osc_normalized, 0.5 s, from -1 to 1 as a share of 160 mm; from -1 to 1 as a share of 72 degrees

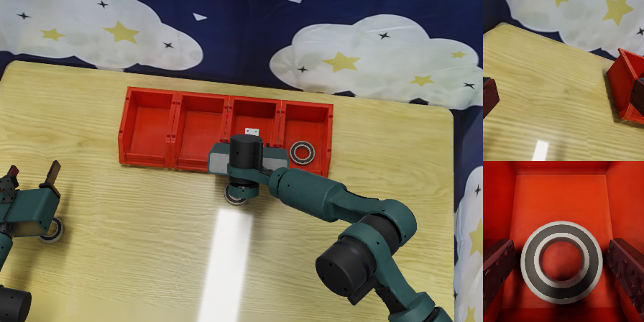R 547 5 28, 62 1 -79, 2 -100 0, 58. L 408 414 123, 94 -1 -35, 10 -95 30, 86. Camera 60 -32 1170, 37 4 -93, 12 -99 0

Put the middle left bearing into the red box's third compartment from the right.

[-0.112, -0.070, 0.564, 0.002, 0.001, 0.018, -0.48, 0.047, -0.632, -0.048, 0.072, 0.092, -0.120, -1.00]
